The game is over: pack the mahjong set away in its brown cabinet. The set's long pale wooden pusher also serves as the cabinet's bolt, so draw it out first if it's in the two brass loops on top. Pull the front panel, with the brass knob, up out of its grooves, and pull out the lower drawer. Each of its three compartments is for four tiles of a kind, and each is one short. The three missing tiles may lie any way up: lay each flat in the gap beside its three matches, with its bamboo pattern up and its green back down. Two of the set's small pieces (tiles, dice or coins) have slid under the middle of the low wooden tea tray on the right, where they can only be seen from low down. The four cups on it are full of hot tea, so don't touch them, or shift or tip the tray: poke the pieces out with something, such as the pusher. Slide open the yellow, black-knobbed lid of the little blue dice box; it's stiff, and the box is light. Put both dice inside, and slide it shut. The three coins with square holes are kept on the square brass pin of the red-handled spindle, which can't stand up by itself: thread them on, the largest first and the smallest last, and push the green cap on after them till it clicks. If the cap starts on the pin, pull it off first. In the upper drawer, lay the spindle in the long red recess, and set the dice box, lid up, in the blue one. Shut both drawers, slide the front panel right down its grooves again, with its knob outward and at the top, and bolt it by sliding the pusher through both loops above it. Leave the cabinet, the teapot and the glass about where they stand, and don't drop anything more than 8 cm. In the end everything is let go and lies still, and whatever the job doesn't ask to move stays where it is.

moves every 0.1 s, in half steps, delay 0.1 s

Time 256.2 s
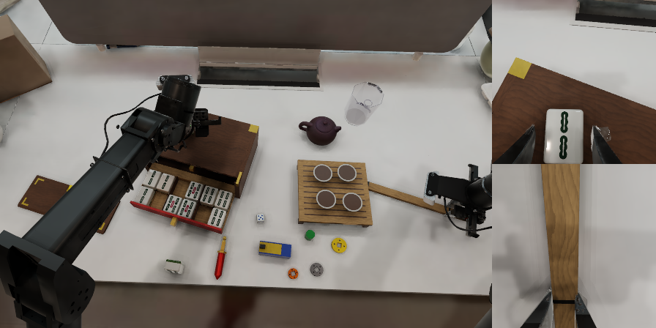C564 R629684307495600500534502594020 L469655353496579562600501506045

R446494524 L501508504
R441494527504506501490 L502504502
R450494522 L502504502
R444494524 L502504502
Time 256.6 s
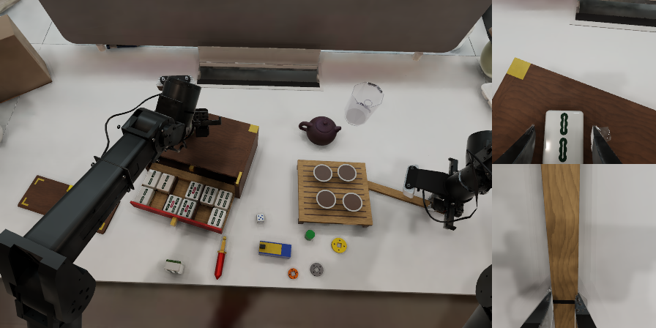C564 R618684311496600500534502594020 L469655353495579562600501506045

R439494525 L502504502
R452494521 L502504502
R473494514 L502502502500502498460
R497494506 L502500500500502498460
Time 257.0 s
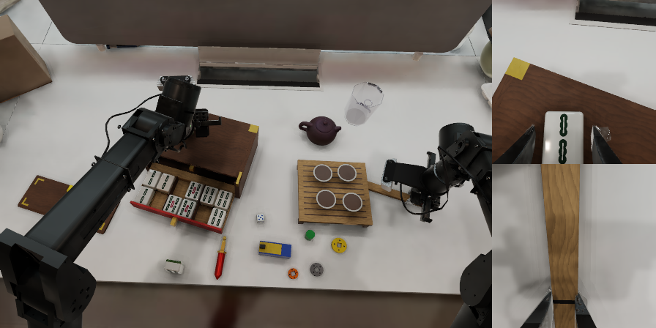C564 R607683315496600500534501594020 L469656353496579562600501506039

R504496503 L502500500500500500469
R502496502 L500500498500500500469
R502496502 L500500498500500500469
R505496505502486502490
R509496506502468502490
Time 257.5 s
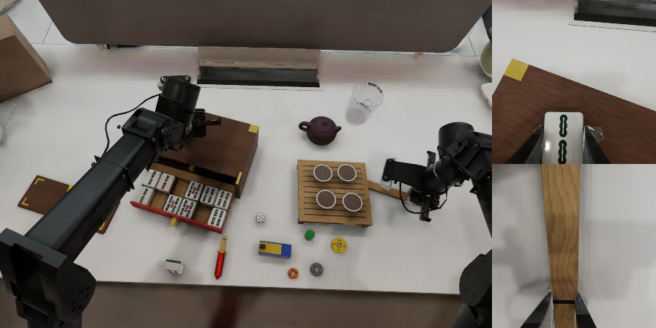C564 R608683315496600501534501594020 L470656353496579562600500505032

R510500500500458500490
R505504493498454502490
R499504480498452502490 L500478500
R497504469498452500490 L500456498
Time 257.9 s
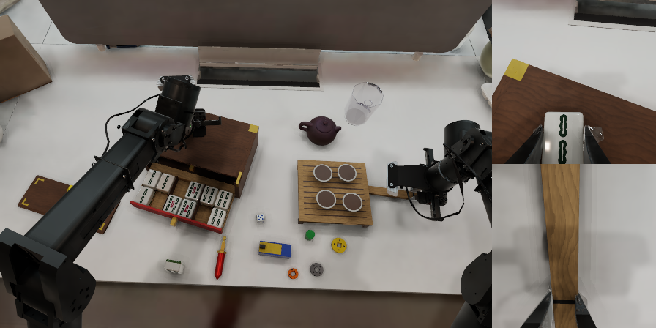C564 R610683316495600501510500599020 L469655353496579562600500505032

R492500476500452500490 L500462500
R489496490502454500490 L498486500
R486496514502454500490
R481496531500452500490
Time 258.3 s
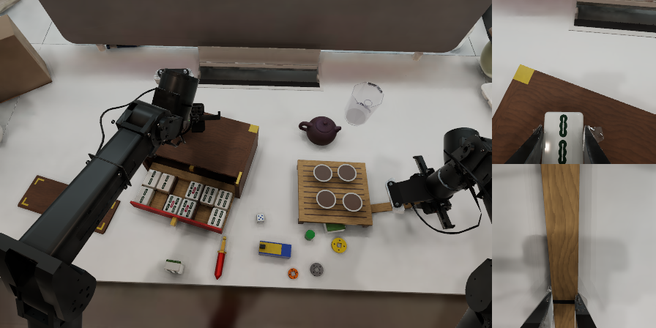C564 R609683312495600499483500598020 L469651353496579562600500505032

R475500541498452500490
R472506534496454499490
R471504530496454499490
R471502532496454499490
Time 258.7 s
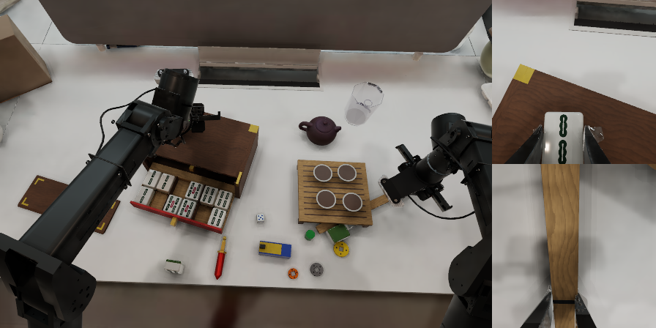C564 R604682321495600500455498589020 L469651353496579561600500505032

R481502515496470499490
R494504497494486499490
R527502482496510499490
R552502476496528499490
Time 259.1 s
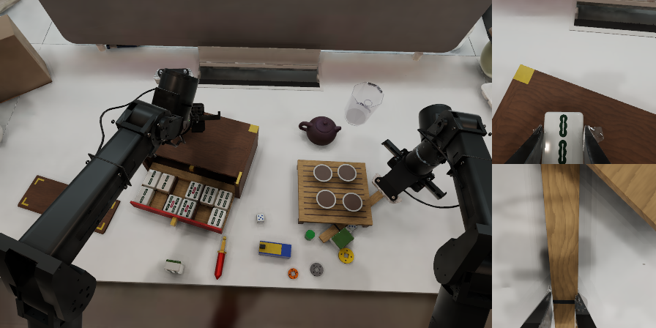C564 R601683325495600498442499582020 L469651353496579561600500505032

R567498472498540498490
R567492474500542498490
R563492473500542498490
R561492471500540498490
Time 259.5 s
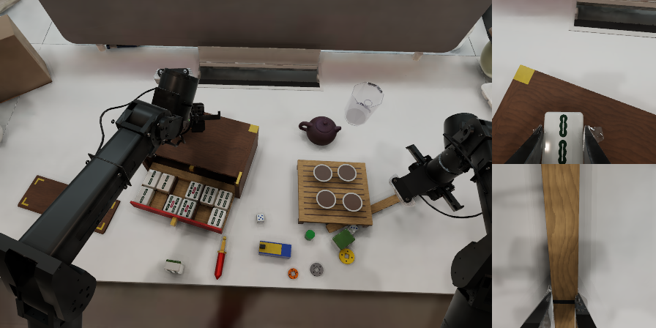C564 R613683320495600497463501593020 L469650353496579562600500505032

R560494463502538500490
R561494459502536500490
R550494467502528500490
R548494465502526500490
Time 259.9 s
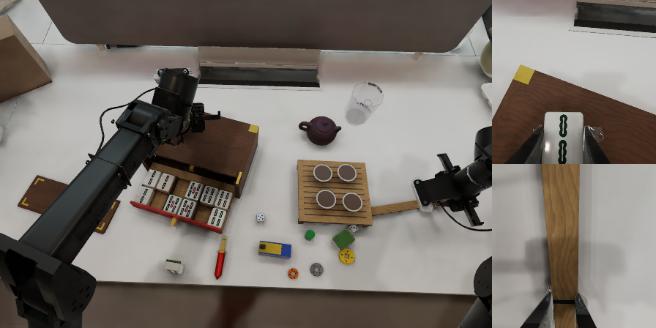C564 R625683312495600498486501599020 L469650353496579562600500505032

R551496459502528500490
R546494465502526500490
R541496456502530500490
R535496445500534500490
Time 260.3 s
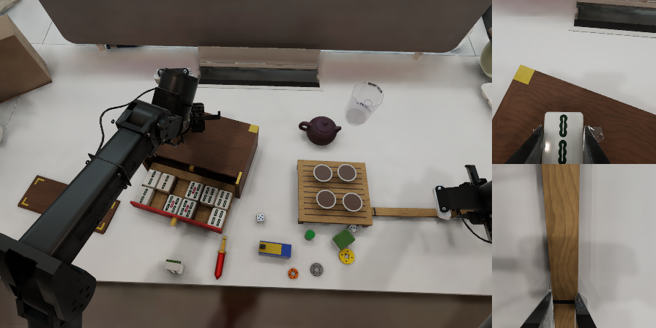C564 R634683304495600499504501600020 L469650353496579562600500505032

R522496461502524500490
R513498455502526500490
R503500442502532500490
R499496457502524500490
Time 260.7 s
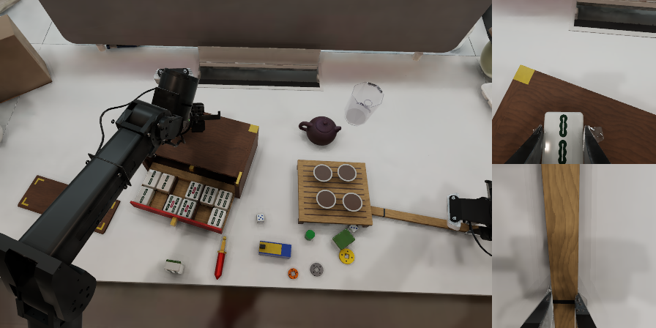C564 R638683294494600500522501598020 L469650353496579562600500505032

R505496454504526501490
R501500443504532501490
R499500453502526502490
R501500454502528500490
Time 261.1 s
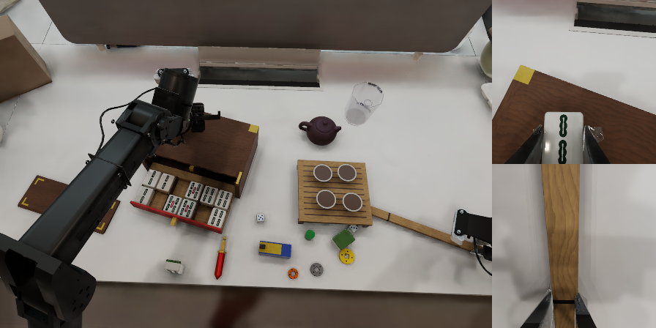C564 R638683283494600501539502592020 L469650353496579562600500505032

R499500441502532500490
R499498453502526500490
R503504482502512500490
R500508502
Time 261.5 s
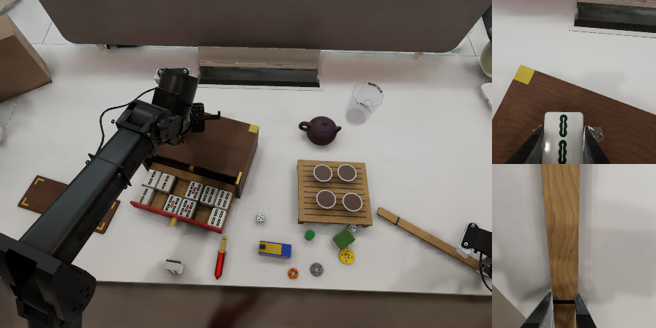C564 R639683274494600502554501584020 L469650353496579562600500505032

R498506502
R496506501
R496504501502500502514
R496504501500500502513
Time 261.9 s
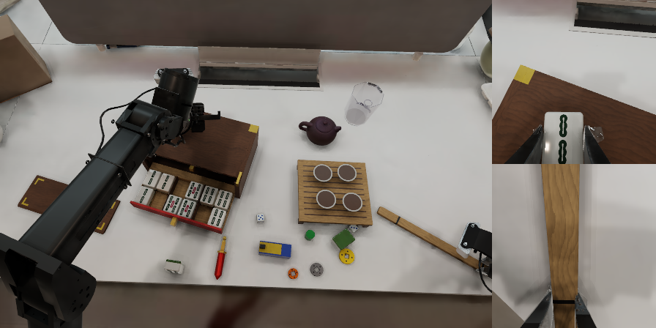C564 R639683274495600503554500584021 L469650353496579562600500505032

R496502501500500502511
R496502499
hold
hold
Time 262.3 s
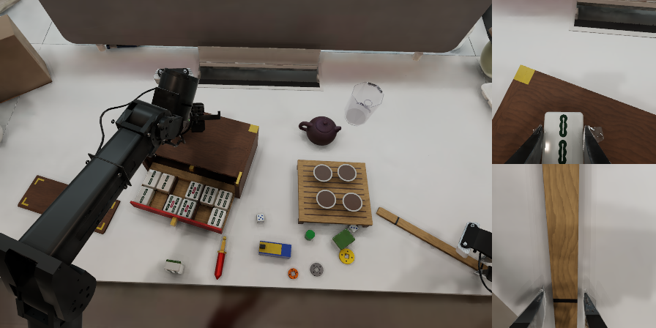C564 R639683274494600503554500584032 L469650353496579562600500505032

hold
R500478500
R500452498
R470456499502508500500
R439472501506514503500
R429486503505516505500
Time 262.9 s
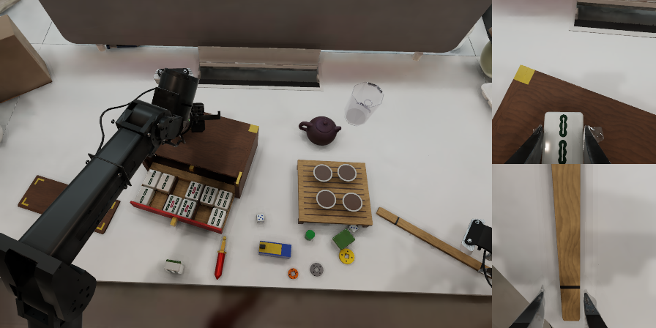C564 R635677274494600504556500583032 L469650353496579562600500505032

R433488504506520503500
R432488506508522501500
R434488506508520503500
R434488508508520503514
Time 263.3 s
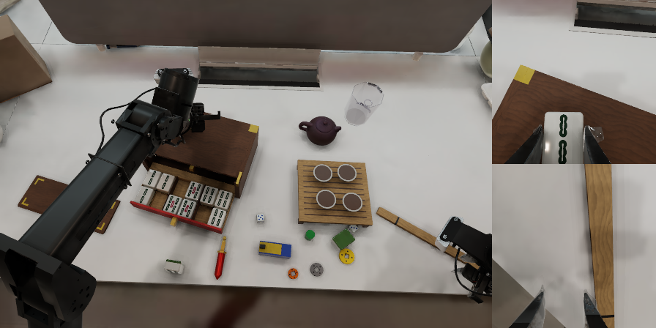C564 R620675274491599507565501576032 L469650353496579562600500505032

R432488508508520503514
R434488508508520503508
R436488508508520503500
R432488508508522503500
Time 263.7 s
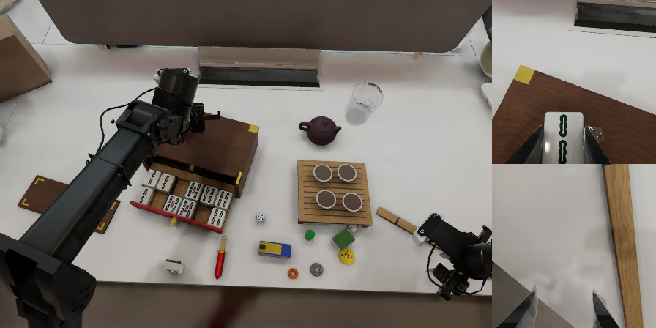C564 R607674274490599511573500569046 L469650353496579562600500505032

R434488506506520503500
R434488506506522503500
R432488508508522503500
R434488508508522503500
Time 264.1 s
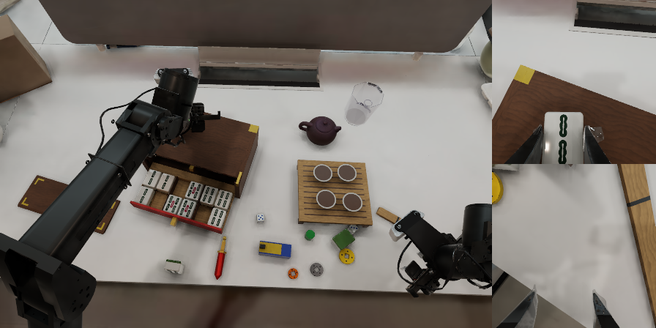C564 R593672274489598514580500560046 L469650353496579562600500505032

R436488508508522503500
R436488508508522503500
R442490507506522503500
R467494507504516501500
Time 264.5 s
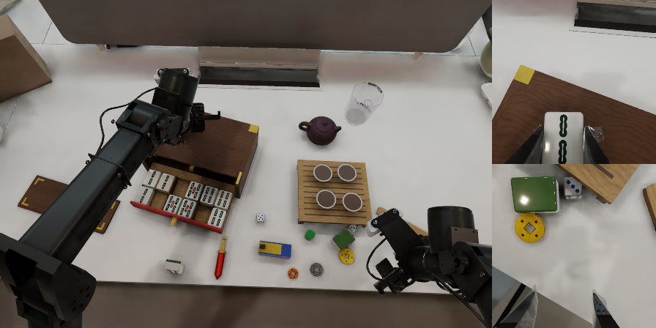C564 R579670275488598518586501551046 L469650353496579562600500505032

R475494506504514499500
R475492506506512499500
R472492508506510499500
R478494509506510499500
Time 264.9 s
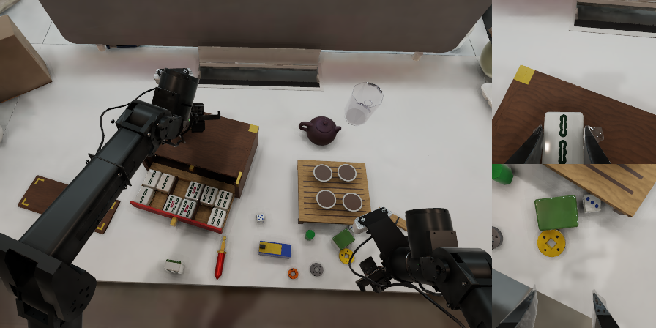C564 R572669275488597520590502545046 L469650353496579562600500505032

R485496508504508499500
R489496508504508499500
R491494509504506499500
R491494509506506499500
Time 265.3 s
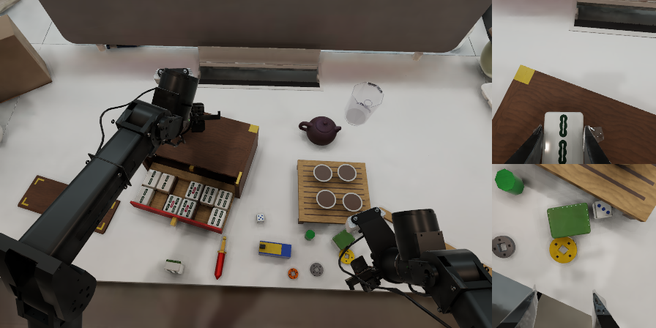C564 R568669275489597521591502541046 L469650353496579562600500505032

R489494508506506499500
R491494509506504499500
R497496508
R503496509
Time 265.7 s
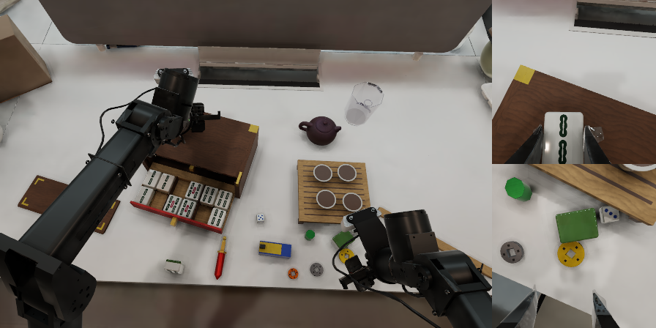C564 R566668275489597522592502539046 L469650353496579562600500505032

R505498509
R505498507
R505496507
R505496507
R503498507
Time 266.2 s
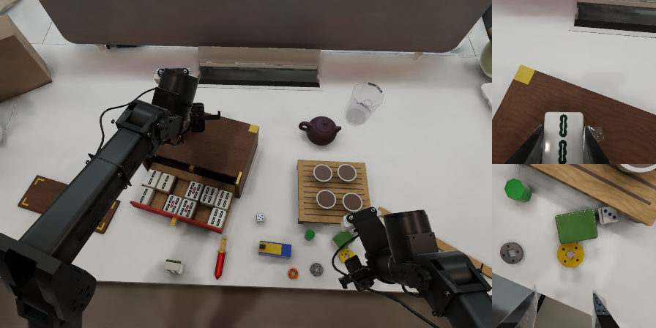C564 R566668275489597523592501539046 L469650353496579562600500505032

R501498504
hold
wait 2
L490486476500506500490
L481472451500512500490
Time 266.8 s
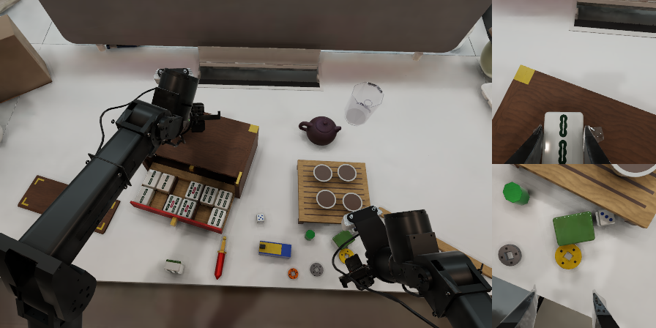C564 R566668276490597524592500538046 L469651352496579561600501505032

L478458444500514498490
L478468446505516497490
L477496438502518498490
L477508438502518500490
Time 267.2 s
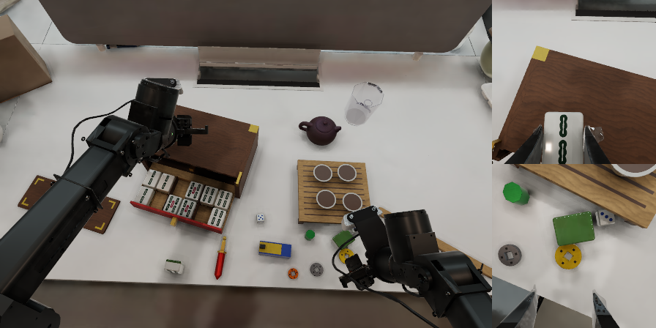C564 R566668276490597524592500538046 L464647341501579561600501497032

L481512442504518499490
L481518442505518497490
L482522445502516498490
L483530451502516498490
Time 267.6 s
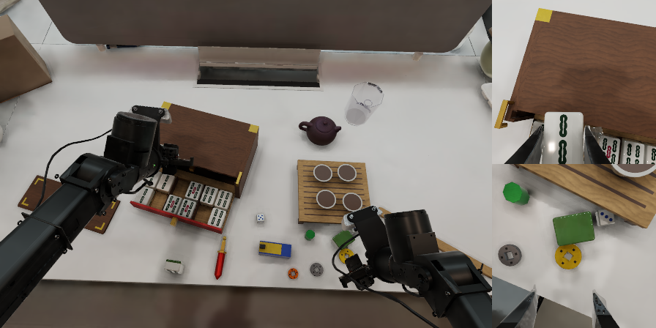C564 R566668276490597524592500538046 L459651328506580560599501488032

L487536453502518498490
L486538459502516498490
L496522475505512497490
L499518484505510497490
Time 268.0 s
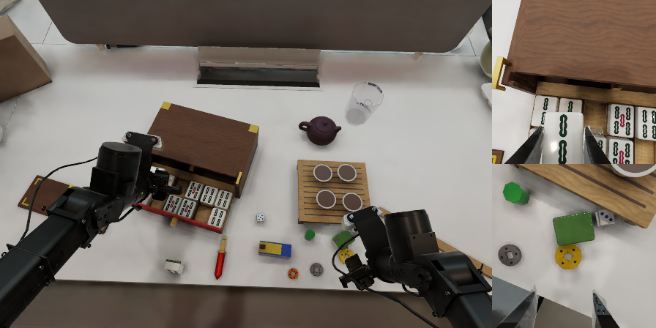C564 R566668276490597524592500538046 L455659319511580559598502480032

L498520486505510497490
L497522483502510498490
L500518488502508498490
L502512490503508496490
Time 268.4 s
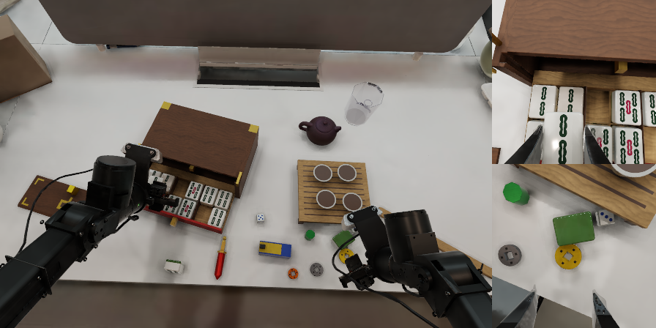C564 R566668276490597524592500538046 L454663316514580559597501476032

L501510492503506496490
L501508492502506498490
L501508492502506498490
L501510492500506498490
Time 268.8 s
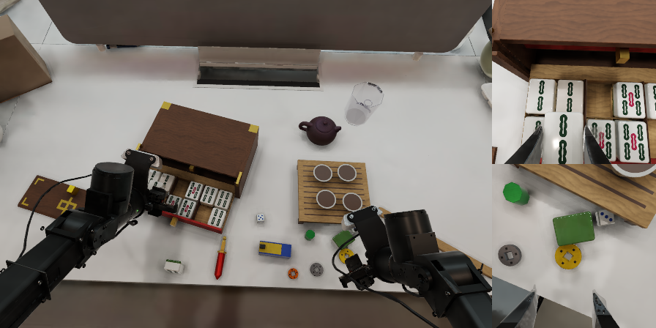C564 R566668276490597524592500538046 L453666314515579559596501473032

L501508492
L503504494
L505500497
L504498501
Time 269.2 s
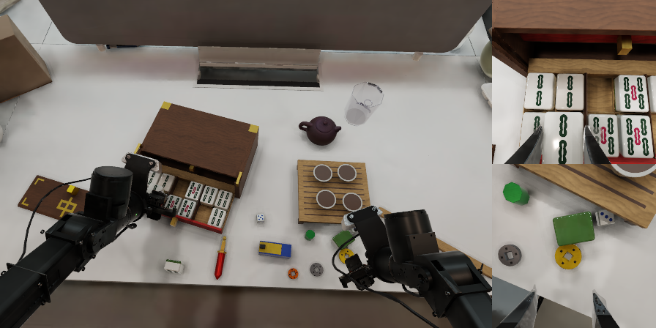C564 R566668276490597524592500538046 L452667313516580558596502472032

L504498499
L504498499
L504498499
hold
hold
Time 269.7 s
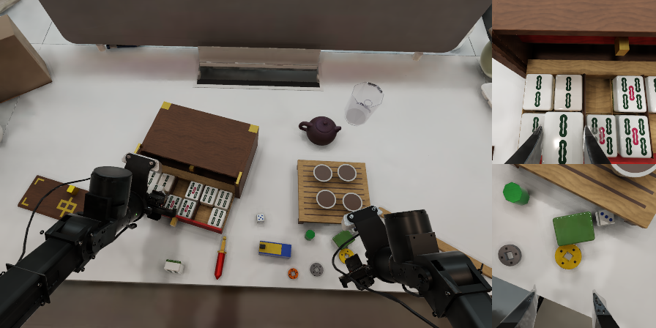C564 R566668276490597524592500538046 L453667313517579559596501471033

hold
hold
R497504506502516500500 L500504502
R496506512504532499500 L500508502
R494508513504542499500 L500514502
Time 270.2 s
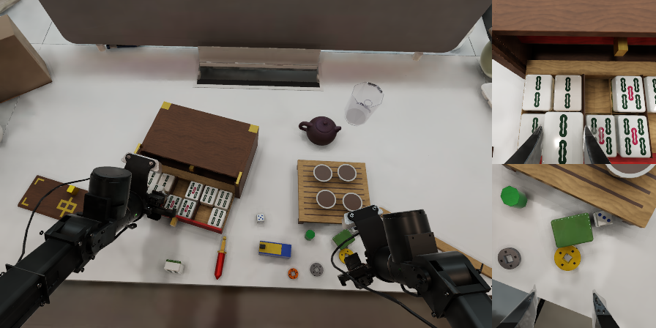C564 R566668276491596526594500533046 L453667313517579559596501471033

R496510514504544499500 L500522500
R498512512504546499500 L500526498
R498512512504546499500 L500526498
R496512512504546499500 L500524500
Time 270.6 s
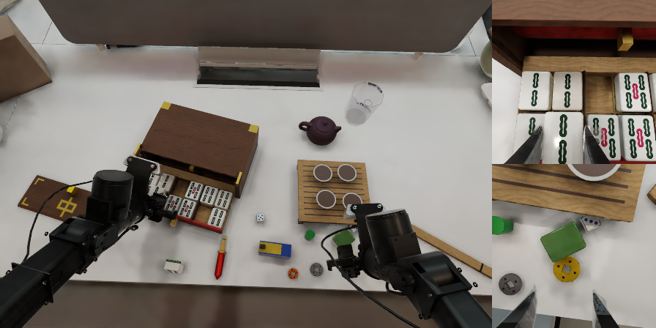C564 R564669279500595530600498507046 L453671313517579559596501471033

R498510514506546499500 L500524502
R498508514506546499500 L502518498
R498508516506546499500 L505512495
R498508516507546497500 L505506495
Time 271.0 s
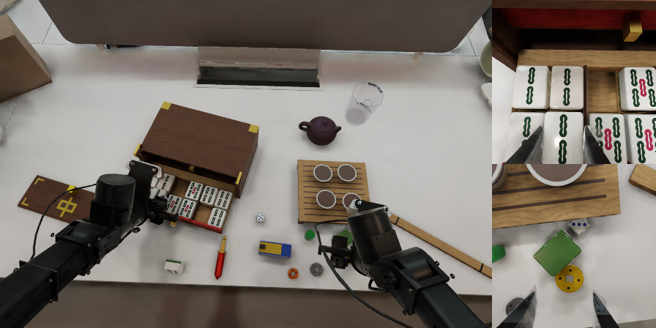C564 R563671281509595531598498480046 L453674313517579559596501471033

R500508514507546497500 L500504498
R500506514507546497500 L500502500498500502514
R500508512507546497500 L500502500498500502510
R500508510505544497500 L497474491498498502507
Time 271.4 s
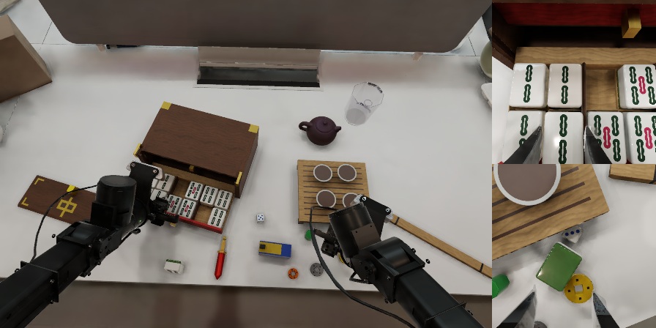C564 R562673284518593531589498454046 L453674312518579559596501471038

R503508509505544497500 L495448483
R505504505503530496500 L496456487
R504506503503530496500 L497486491
R503506507505536495500 L497508491
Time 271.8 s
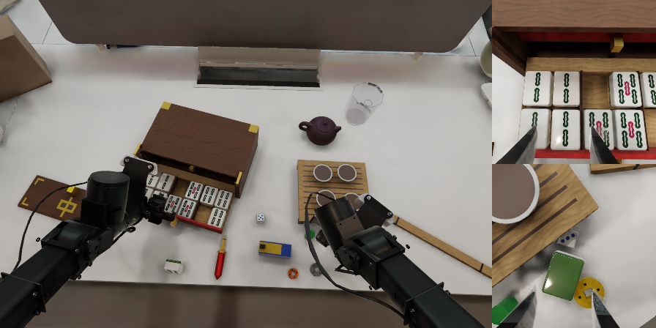C564 R561674286525592528576499435046 L453667311518578559596501471042

R501508508505542495500 L497504495
R503508509505546495500 L496504497
R508514503503530494500 L498504498
R514522500501514494500
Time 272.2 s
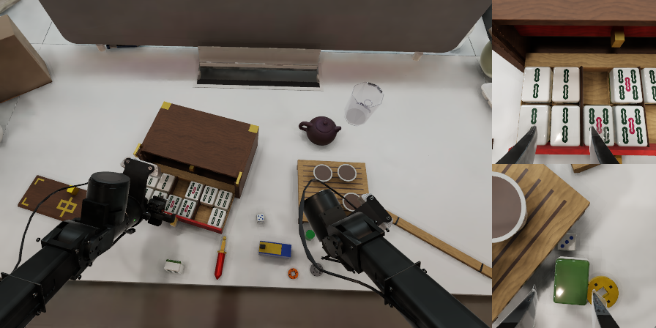C564 R560676289533591524558501418046 L453667310517579559596501471042

R514524500499504496500
R514526502
R512520502
R508514499
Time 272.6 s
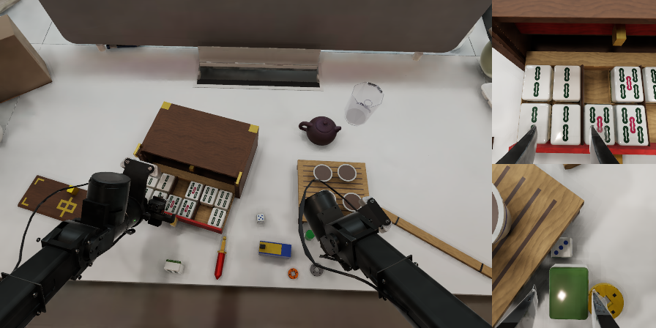C564 R561680289534591523554501416046 L452667310517580558596501471042

R506508499
R507506497
R507504497499498496460
R507504495499500496460
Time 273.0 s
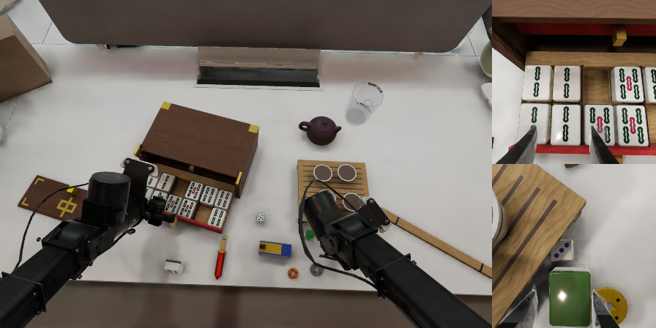C564 R561681289534591523555501416039 L452667310517580558596501471042

R507502497499500496468
R507502497499500496469
R507502497499500496469
R507494497
